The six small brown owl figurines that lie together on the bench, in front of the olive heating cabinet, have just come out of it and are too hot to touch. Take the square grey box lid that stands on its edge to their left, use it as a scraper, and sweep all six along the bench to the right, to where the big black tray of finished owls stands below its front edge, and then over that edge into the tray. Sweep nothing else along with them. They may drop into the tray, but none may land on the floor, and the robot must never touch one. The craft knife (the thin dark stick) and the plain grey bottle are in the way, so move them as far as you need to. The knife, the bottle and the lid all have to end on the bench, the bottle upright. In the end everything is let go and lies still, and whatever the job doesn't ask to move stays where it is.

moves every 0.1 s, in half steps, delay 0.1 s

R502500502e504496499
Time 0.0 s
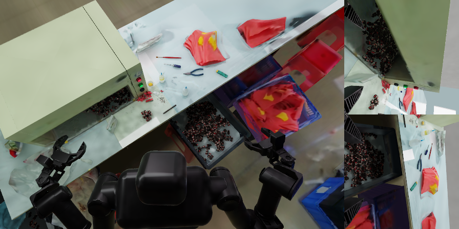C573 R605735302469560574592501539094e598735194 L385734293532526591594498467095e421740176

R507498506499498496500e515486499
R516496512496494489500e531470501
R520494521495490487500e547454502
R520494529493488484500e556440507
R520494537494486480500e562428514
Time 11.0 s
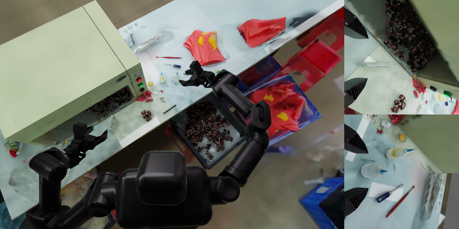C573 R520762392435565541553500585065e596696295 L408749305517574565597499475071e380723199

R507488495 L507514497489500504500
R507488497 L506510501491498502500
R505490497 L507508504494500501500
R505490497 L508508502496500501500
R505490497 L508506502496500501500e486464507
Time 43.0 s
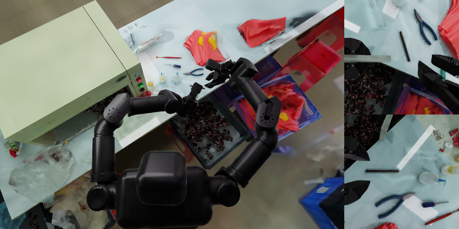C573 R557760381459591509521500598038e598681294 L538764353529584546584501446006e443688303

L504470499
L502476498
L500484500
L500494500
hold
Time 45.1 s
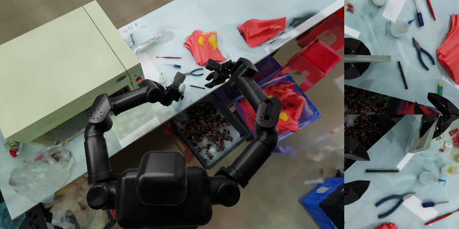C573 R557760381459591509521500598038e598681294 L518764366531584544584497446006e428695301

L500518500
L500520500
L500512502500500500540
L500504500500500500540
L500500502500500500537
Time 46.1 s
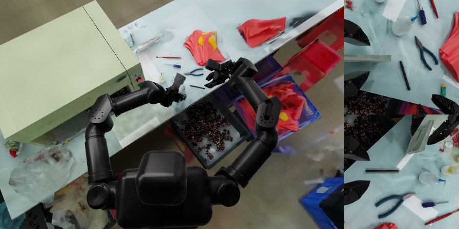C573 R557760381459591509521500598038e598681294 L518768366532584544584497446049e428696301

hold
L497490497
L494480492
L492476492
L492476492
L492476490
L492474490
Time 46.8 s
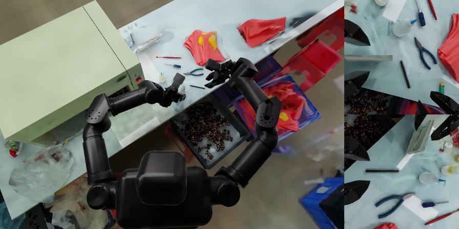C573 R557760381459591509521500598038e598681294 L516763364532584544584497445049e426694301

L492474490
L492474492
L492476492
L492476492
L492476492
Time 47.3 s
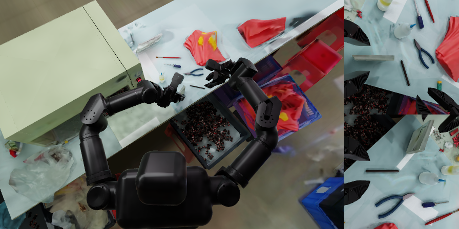C573 R557760381459591509521500598038e598681294 L515757361532584544584497445049e423692300

L492474492
L492474490
L492474490
L495484495
L498494500
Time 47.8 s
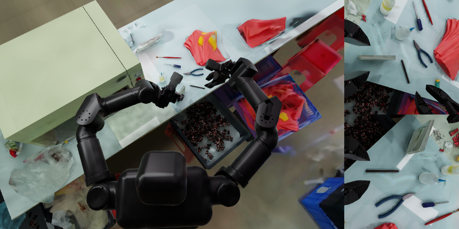C573 R557760381459591509521500598038e598681294 L513751359532584544584497445049e420689300

hold
hold
hold
hold
hold
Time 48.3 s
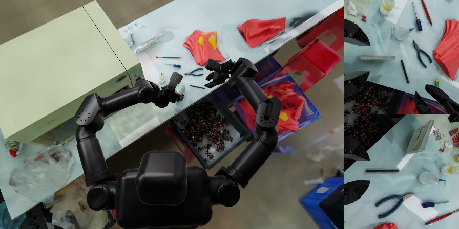C573 R557760381459591509521500598038e598681294 L513751359532584544584497446049e420689300

hold
hold
hold
hold
hold
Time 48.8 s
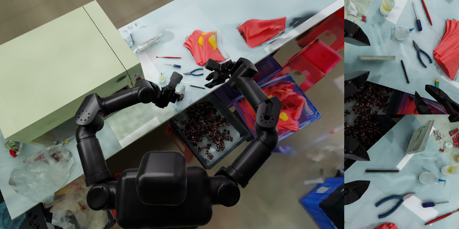C573 R557760381459591509521500598038e598681294 L513751359532584544584497446049e420689300

hold
hold
hold
hold
hold
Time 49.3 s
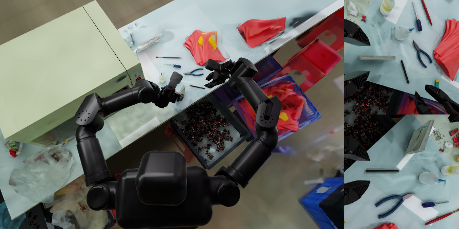C573 R557760381459591509521500598038e598681294 L513751359532584544584497446049e420689300

done
